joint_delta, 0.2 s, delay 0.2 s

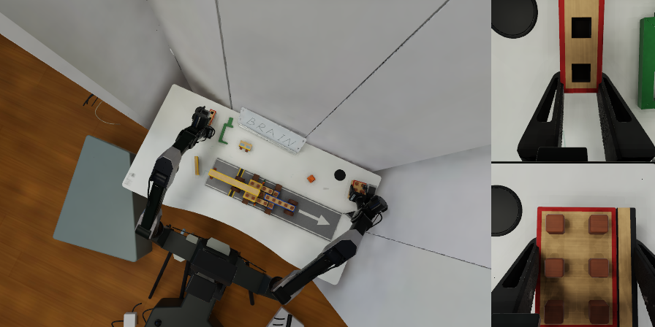R joints -23 150 -118 12 23 -21, 582 -516 45, 68 9 -73, 13 -99 0, 79. L joints -2 141 -109 23 2 -4, 553 311 58, 48 1 -88, 4 -100 1, 31. Camera 330 -4 1430, 10 4 -99, 41 -91 0

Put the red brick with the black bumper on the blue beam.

R498493496501501497459 L502495497501498502469
